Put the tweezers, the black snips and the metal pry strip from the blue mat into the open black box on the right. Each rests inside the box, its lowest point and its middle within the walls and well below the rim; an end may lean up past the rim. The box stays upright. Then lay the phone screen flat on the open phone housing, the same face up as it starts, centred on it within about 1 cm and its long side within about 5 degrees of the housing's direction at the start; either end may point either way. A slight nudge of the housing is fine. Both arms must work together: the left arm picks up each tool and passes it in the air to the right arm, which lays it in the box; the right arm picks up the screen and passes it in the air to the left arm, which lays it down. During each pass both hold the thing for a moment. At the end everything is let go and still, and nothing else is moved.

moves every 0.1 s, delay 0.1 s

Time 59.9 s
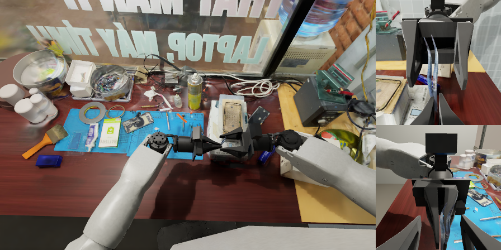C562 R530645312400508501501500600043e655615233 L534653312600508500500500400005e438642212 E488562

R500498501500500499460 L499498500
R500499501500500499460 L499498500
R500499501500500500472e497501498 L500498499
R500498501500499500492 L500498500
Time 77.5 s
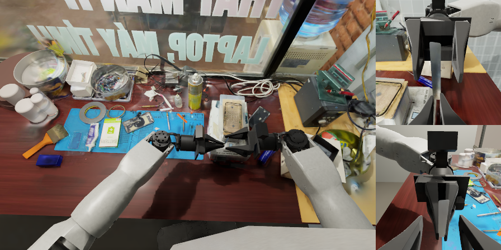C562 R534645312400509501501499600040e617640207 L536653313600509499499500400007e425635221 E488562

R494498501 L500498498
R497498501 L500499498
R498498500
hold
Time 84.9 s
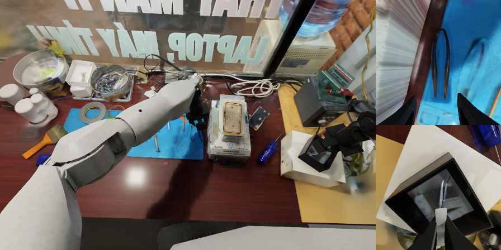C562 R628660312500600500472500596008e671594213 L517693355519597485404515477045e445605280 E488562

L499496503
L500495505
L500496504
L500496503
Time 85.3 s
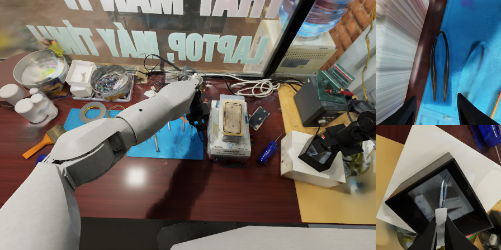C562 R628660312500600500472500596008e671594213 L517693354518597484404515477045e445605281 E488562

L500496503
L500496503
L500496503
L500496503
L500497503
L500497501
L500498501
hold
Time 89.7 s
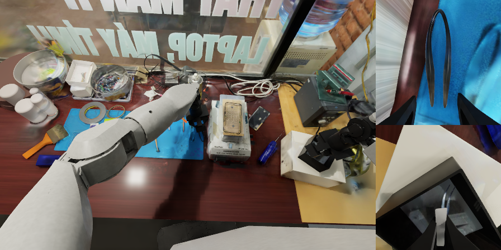C562 R627668312500600500472500596008e669597213 L517701358519597486404515478045e452606281 E488562

L499501499
L499500498
L499499497
L498498497
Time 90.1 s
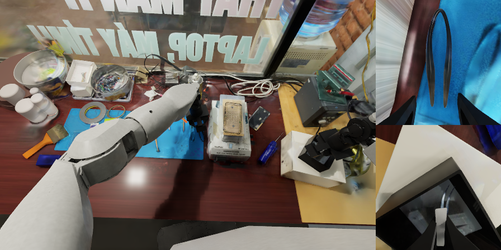C562 R627669312500600500472500596008e669597213 L517701358519597486404515477045e452606281 E488562

L499499498
L498499498
L498499498
L498500498
L499500498
L499499498
L499499499
L498500495
L498500492
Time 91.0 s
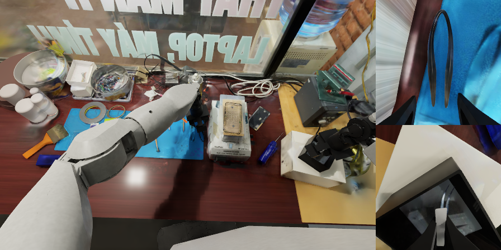C562 R627669312500600500472500596008e669597213 L517701358519597486404515477045e452606281 E488562

L497500492
L496501492
L496501491
L498500493
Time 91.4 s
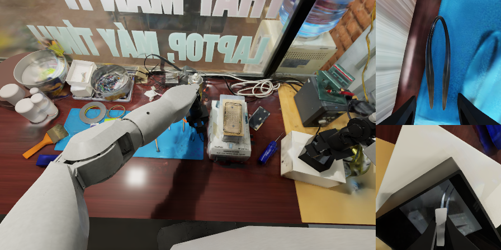C562 R627669312500600500472500596008e669597213 L517701356519597487404515477045e450607281 E488562

L498501495
L499501497
L499500496
L499500496
L499501496
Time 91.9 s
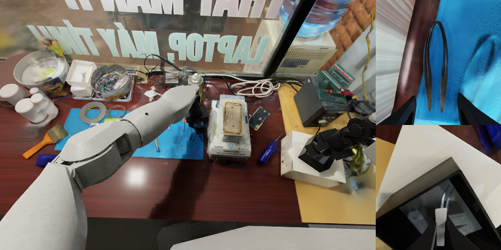C562 R627669312500600500472500596008e669597213 L517701356519597487404516477045e449607280 E488562

L499501497
L499501497
L499501497
L500501497
L500500497
L500500497
L500500497
L500500498
L500500498
L499500498
L499499498
L500499498
L500500498
L499500498
L499500498
L500500498
L500500498
L500499498
L500499498
R500499500500500500519 L500500498500501500460
R500499500500500500519 L500502498500501500460
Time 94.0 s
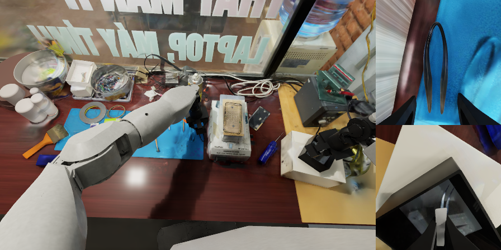C562 R627669312500600500472500596010e669597213 L517701355519597487404515477032e449607280 E488562

R500499500500500500516 L500501498500501500468
L500500498499500500480
R500492500 L499495497499500500480
R500486500 L499489496499500499480
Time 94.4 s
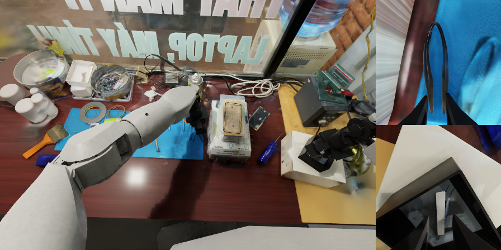C562 R627669312500600500472500596026e669597213 L517701355519597486404515477020e447607280 E488562

R495479499500500502500 L493480494497497497490
R490475498499500505500 L488475491495495495490
R481477497498501510519 L479473488492492492490
R476481498498502513519 L473476484490490490490
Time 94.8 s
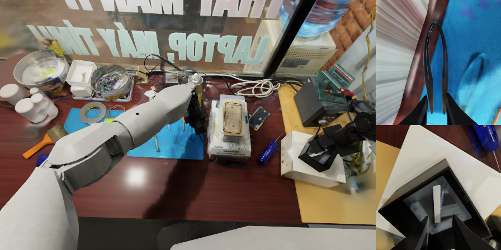C562 R624660313494600499473499596034e669597213 L515693350527594480407521471020e440606277 E488562

R469487499498503517521 L470478482489488489490
R465491501498503519511e494508501 L469480480488488489490
R464492502498503519506e495506502 L471483476487488489490e461495480
R467493501498502518500 L472484475487489489490e463495478
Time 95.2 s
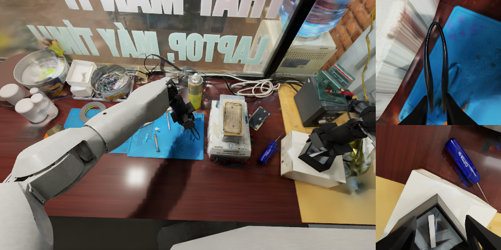C562 R612656312471596497477497597053e666601212 L507684345545585473416530454020e427605272 E488562

R466492503498503519500 L472481478488489489490
R465493502498503520500 L474480480488488489490
R464494501498503519500e490511500 L483481479488488489490
R465493502498503519500e492509501 L492483478488489488490
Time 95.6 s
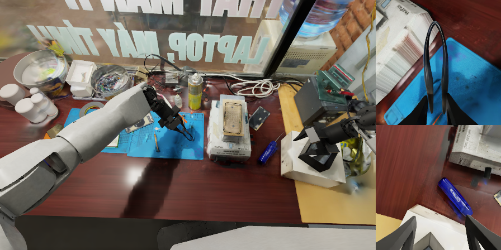C562 R598654312447585495482495598054e662607212 L498676337563571468431533436020e415604263 E488562

R467492501497502519500 L507485478488489488490
R467491504498503519500 L518486479487489488490
R465492503498504519500 L528485479487489488490
R464493501498503520500 L531484480488489487490
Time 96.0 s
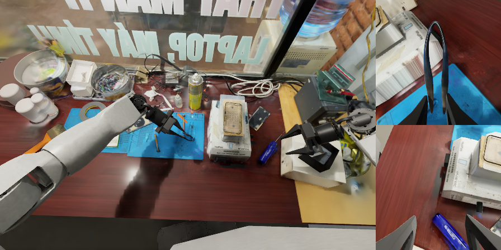C562 R583652312425566494487495599054e655614212 L502669329580551470450530418020e410607254 E488562

R465492502498503520500 L530484480488489488490e500517478
R465492503498503520500e476520497 L529485480488489488490e501518476
R464492502498503520500e475519496 L529487479487489487490
R466492502498503519500 L530487477487489488490
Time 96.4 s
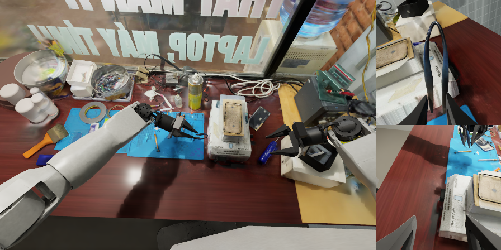C562 R569649312410543495492496600054e645624210 L515661324593531478470523407020e411614247 E488562

R466491502498504519500 L530486478488489488490
R465491502498504520500 L530485478488490487490
R465491502498503519500 L527484482488490488490
R465492502498503519500 L527485481488490488490
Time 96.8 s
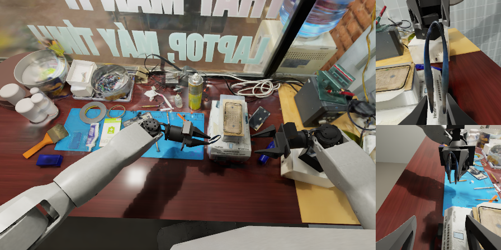C562 R555647312402518498497498600054e634631208 L527656317599512489488510401020e412619239 E488562

R465492503498503515500 L522488483491492490490
R468494502499502510500 L515492487493495494490
R475495502500501507500 L510494492496497496490
R481495502500501504500 L505493497498498497490e503504492
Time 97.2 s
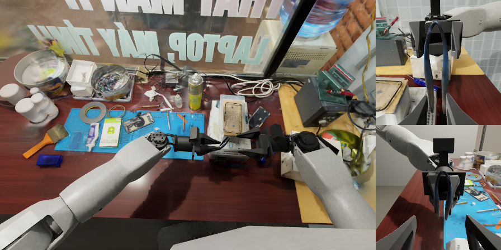C562 R543646312400503500500501600054e624637207 L534654312600502497497501400020e413623233 E488562

R485496502 L502495499
R486496501 L501496500
R488497501 L502497497
R490497500 L502498497
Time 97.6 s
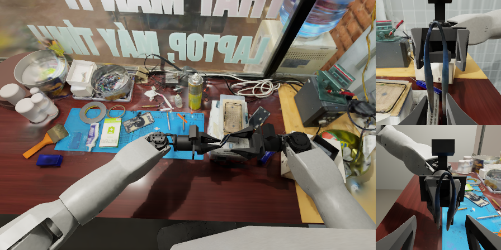C562 R538646313400501501501500600054e620639207 L533652314600500499499500400020e413624232 E488562

R493497500 L501498498
R494497500 L500498499
R493497501
R492497500 L500498499
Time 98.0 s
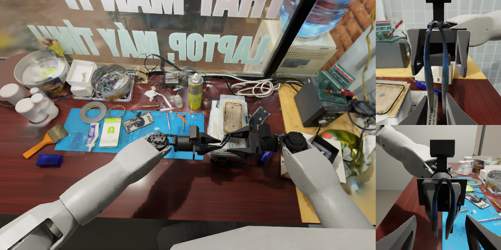C562 R535646313400501501501500600054e619639208 L533652313600500499499500400020e413624232 E488562

R493497500 L500498499
R496498500 L500498499
R499498501 L500498500
R500498500
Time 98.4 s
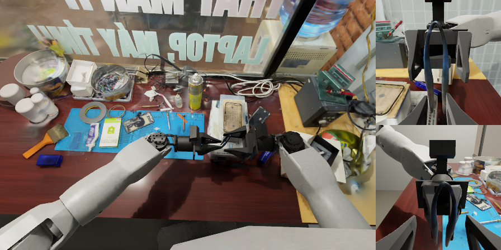C562 R533645313400501501501500600054e618640208 L534652313600500499499500400020e413624232 E488562

R500498500
R500498500500500501460
R500498500500500501460
R500497500500500501460
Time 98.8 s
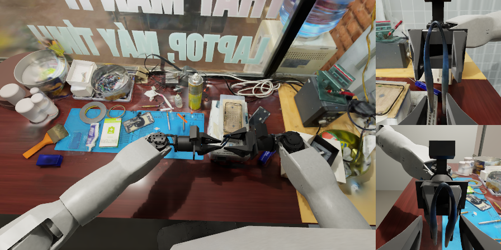C562 R533645313400501501501500600021e618640208 L534652313600500498498500400020e413624232 E488562

R500498499500500500480
R500498499500500500481
R500498499499500500481
R500498499
R500498499
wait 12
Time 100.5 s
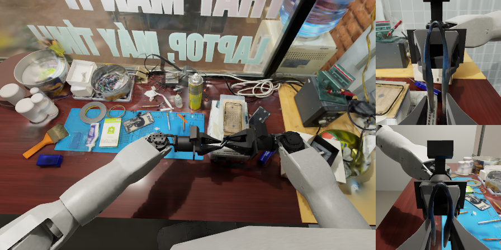C562 R533645313400501501501500600020e618640208 L534652313600500499499501400020e413624232 E488562

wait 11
L500498500500500500528
L500498500500500500528
L500499500500500500525
L500499499500500500506
hold
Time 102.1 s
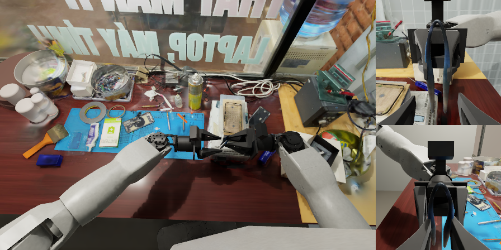C562 R533645313400501501501500600020e618640208 L534652313600500499499501400046e413624231 E488562

hold
L501498499
R506499500 L497498499
R513499500 L492499499
R524498499500499496490 L485499499500499500500
R534498499500499493490 L480499500499499501500
R540497499501499488490 L479499500499497504505
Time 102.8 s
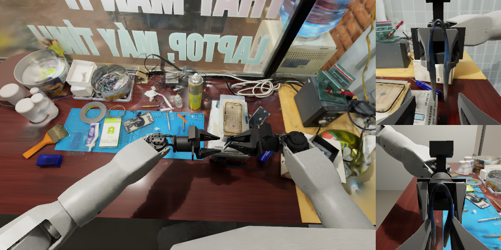C562 R541645313400504500500500600020e622637208 L530652313600500500500500400047e411623230 E488562

R539496498501499485490 L482497502499496506505
R527497497501499488490 L488495500499497504500
R527497498500499486490 L492496501499496505507
R532496498500499483490 L495496502498494508507
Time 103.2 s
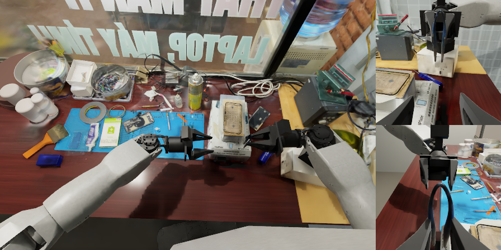C562 R554644314402522501500499600020e634631208 L525652314600507506506498400052e406620227 E488562

R525496497500498487490 L497495500499496506500
R529495500501499486490 L495495500499496506506
R531496498501498482490 L495496502499494508506
R523497496500498486490 L495496501499496506500
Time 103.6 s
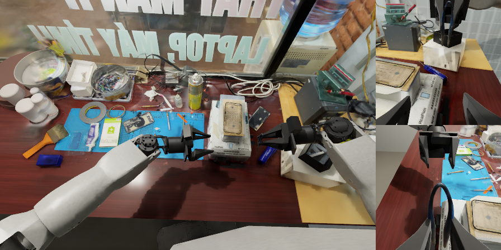C562 R564643313409541499498498600020e644624209 L524652314598517513514496401060e403618225 E488562

R527496499500499486490 L496494500499496506506
R532495499501499483490 L496495503499494508506
R524497496500498487490 L497494501499496506500
R527497499500498486490 L496494500499496506507e496497494
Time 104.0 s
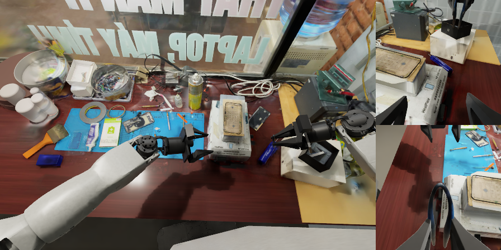C562 R576641313419559499496497600020e654616211 L524651313595525519521495402065e400616224 E488562

R532500499500499483490 L495495503499493508506e496497494
R524501496500499487490 L496495502499495506500
R526502499501499486490 L498497497498496506506
R530506497500498483490 L497498498498495508506
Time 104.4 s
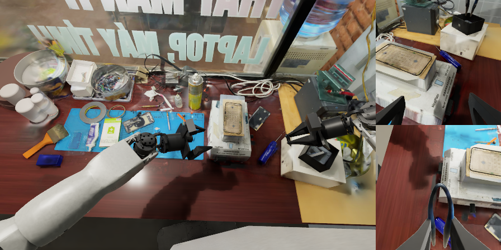C562 R586641313431572499495497600020e661607212 L521649316590535526529496404072e399615223 E488562

R524506496499499487490 L496496501499496505500
R526505500500499486490 L498494499499496505507
R531508499501498483490 L496495502498493508507
R525508497500499487490 L496495501499495506500
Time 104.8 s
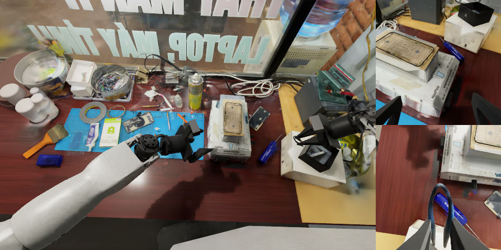C562 R598645313449586498493498600020e666601213 L520650316583545532538497408080e398614222 E488562

R525507498500499487490 L498493501499496505506
R531508499500499483490 L496495502498494508506
R525507498500499486490 L497496502499496506500
R525506499500498487490e505490501 L500493499500498503500
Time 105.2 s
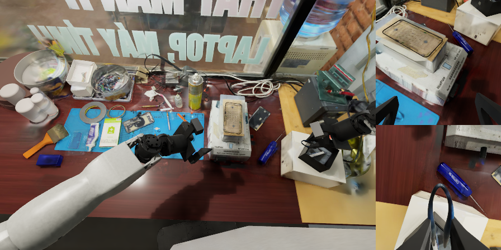C562 R609649312466594498491499600020e670594214 L519649316577553537544498410085e398614222 E488562

R530508499501498484490e504492501 L498496501499497504500
R524506499501500487490 L498496501499497504500
R519507498500500490490 L501495500500499501505
R520508500500499489490 L501496500500499501505
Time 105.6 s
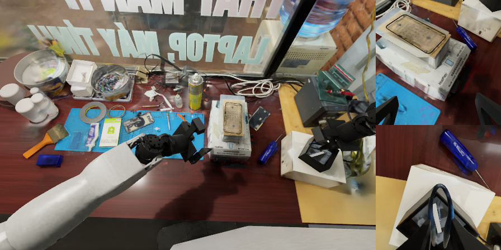C562 R617652312481598499490499600020e672592214 L518649316573556538547499412086e398614222 E488562

R521508500500499489490e501497502 L500497501
R515505500500499492490e498503499 L500497500
R509505499500500496490 L500497500
R507505501501500496490 L500497500
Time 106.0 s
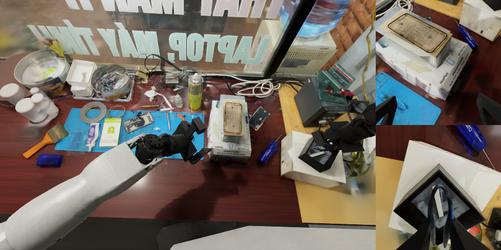C562 R624655312494600499489500599020e673590215 L518649316572557539548500412088e398614222 E488562

R508505502501500496490 L500497500
R507505501500500497490 L500497500
R507504501500500497490e497504500 L501497500
R505502501e496506499 L501497500
